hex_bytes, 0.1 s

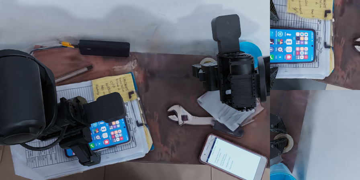R 178 745 311, -7 87 49, 99 0 15, 11. L -99 769 139, 22 97 7, 26 1 -97, 95. Camera 775, 0 95 32, 100 0 0

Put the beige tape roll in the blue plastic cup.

800800800800800800FFF800800800800800800008
